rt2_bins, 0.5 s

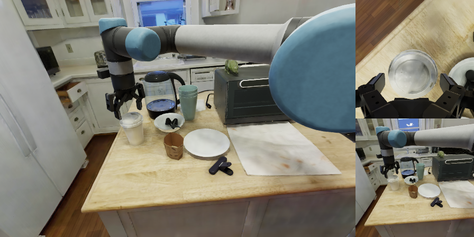R 865 264 138, 9 2 -100, 18 -98 0, 85. Camera 319 460 405, 69 -53 -49, -64 -76 -7

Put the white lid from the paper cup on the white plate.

0 127 128 119 127 131 128 0
